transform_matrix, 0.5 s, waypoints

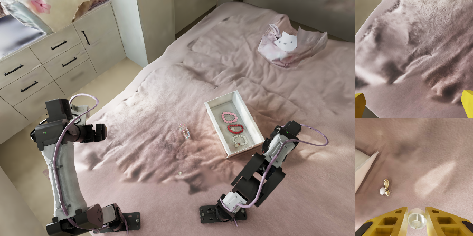R 218 -482 95, 16 -20 -97, -63 -77 6, 17. L 280 281 306, 48 1 -88, 1 -100 -1, 94. Camera -117 -39 979, 54 -3 -84, -8 -100 -2
right matrix: 0.758 -0.633 0.158 0.218 -0.603 -0.772 -0.201 -0.482 0.249 0.057 -0.967 0.095; gripper: 0.017
left matrix: 0.878 0.014 0.479 0.280 0.008 -1.000 0.015 0.281 0.479 -0.009 -0.878 0.306; gripper: 0.094

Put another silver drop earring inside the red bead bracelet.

right matrix: 0.873 -0.361 0.328 0.271 -0.233 -0.899 -0.370 -0.446 0.429 0.246 -0.869 0.148; gripper: 0.014
left matrix: 0.878 0.013 0.479 0.280 0.007 -1.000 0.014 0.281 0.479 -0.009 -0.878 0.306
